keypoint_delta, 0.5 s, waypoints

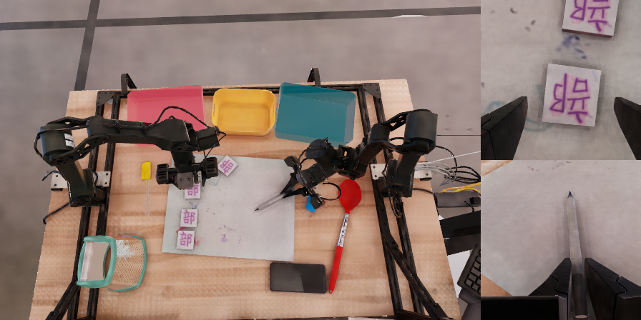R 126 954 216, -76 50 -41, -47 1 88, 8. L -164 924 241, 5 93 -37, -99 0 -14, 64. Camera 972, -2 94 33, 100 2 0

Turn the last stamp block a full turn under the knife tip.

R461412536514557569533557559 L511499508598498475519504606
